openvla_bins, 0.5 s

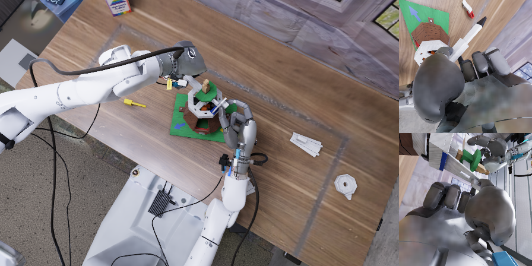R 71 -77 708, -68 -71 -18, -69 70 -18, 11, tips -32 -156 233, -32 -175 235, -13 -152 139, 9 -147 136, 26 -157 126. L -29 -160 765, -9 10 99, 68 -72 14, 13, tips -32 148 234, -33 169 234, -12 143 142, 9 141 144, 23 151 131. Camera 956, 0 -23 -97

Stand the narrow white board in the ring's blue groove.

120 120 128 106 150 123 0 128 128 128 128 128 128 128 128 128 128 128 128 128 128 128 128 127 128 128 128 127 0 128 128 128 128 128 128 128 128 128 128 128 128 128 128 128
